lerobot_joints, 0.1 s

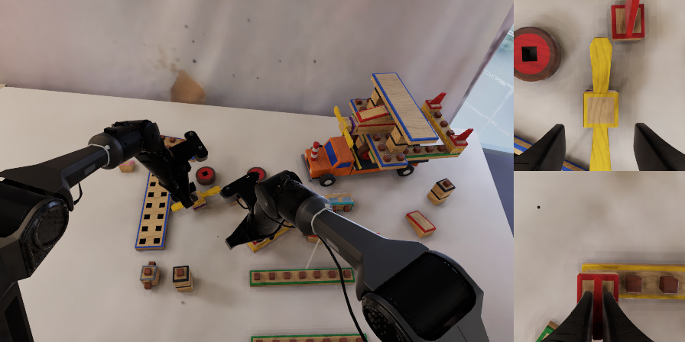R joints 44 120 -87 4 49 -5, 343 9 71, 16 18 -97, 69 -72 -2, 5. L joints -9 116 -83 -17 50 54, 427 184 74, 17 -21 -96, -80 -60 -1, 49. Camera 2 -36 733, 60 8 -79, 13 -99 0
{"right_j1.pos": 43.6, "right_j2.pos": 119.5, "right_j3.pos": -87.3, "right_j4.pos": 3.8, "right_j5.pos": 48.6, "right_j6.pos": -4.8, "right_grip.pos": 5, "left_j1.pos": -9.0, "left_j2.pos": 116.5, "left_j3.pos": -83.3, "left_j4.pos": -16.6, "left_j5.pos": 50.0, "left_j6.pos": 53.8, "left_grip.pos": 49}

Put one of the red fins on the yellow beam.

{"right_j1.pos": 43.7, "right_j2.pos": 119.3, "right_j3.pos": -87.5, "right_j4.pos": 3.1, "right_j5.pos": 48.5, "right_j6.pos": -4.5, "right_grip.pos": 0, "left_j1.pos": -9.0, "left_j2.pos": 116.5, "left_j3.pos": -83.3, "left_j4.pos": -16.6, "left_j5.pos": 50.0, "left_j6.pos": 53.8, "left_grip.pos": 50}
